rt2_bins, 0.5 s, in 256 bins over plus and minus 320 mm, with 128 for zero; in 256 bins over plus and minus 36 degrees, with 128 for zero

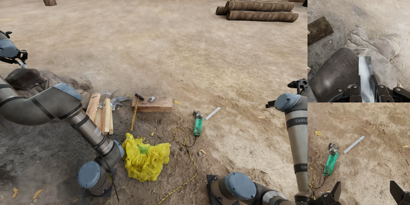R 368 -621 552, 45 0 -89, 0 -100 -1, 88. L 561 966 636, 33 34 -88, 72 -69 0, 22. Camera -123 54 1096, 66 3 -75, 6 -100 2

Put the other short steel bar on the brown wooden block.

0 128 128 128 128 128 128 0 140 121 122 129 128 117 254
